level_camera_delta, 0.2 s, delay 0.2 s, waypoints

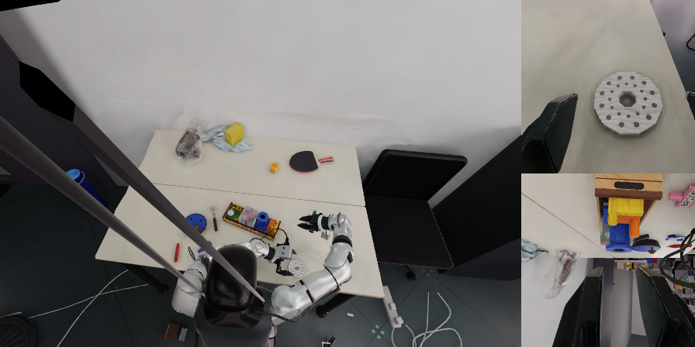R 188 866 434, -72 62 32, -39 3 -92, 23. L 158 963 302, 84 50 -18, -20 0 -98, 82. Camera 1012, 2 79 62, 100 -3 0

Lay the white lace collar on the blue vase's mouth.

R501499500500500500499 L515527497500501500501
